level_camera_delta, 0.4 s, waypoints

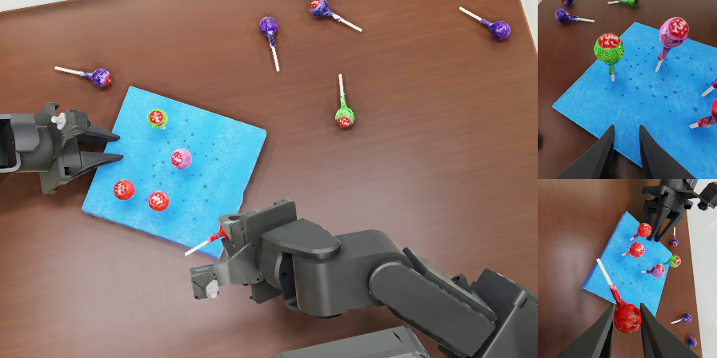R -45 925 165, -59 71 40, -10 -55 83, 24. L -207 1024 292, 80 57 17, 20 1 -98, 24. Camera 1055, 0 97 24, 100 0 0

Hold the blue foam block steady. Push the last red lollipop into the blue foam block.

R466495523555438465476 L500500500500500500499
